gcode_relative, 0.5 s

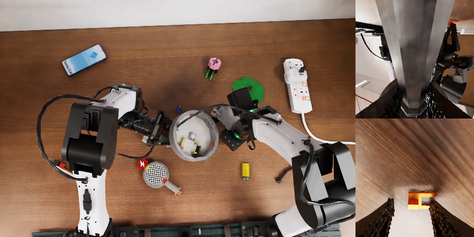R 297 -150 18, 13 11 -99, 64 -77 -1, 44. L 272 15 105, -37 -92 -16, 93 -37 0, 30. Camera 33 24 906, 35 0 -94, -4 -100 -1

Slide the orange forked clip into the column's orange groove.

T1 G91 G1 X1.3 Y0.4 Z3.1 A0.0 B-0.4 C-0.3 S0.0
T2 G91 G1 X0.0 Y0.0 Z0.0 A0.0 B0.0 C0.0 S15.6
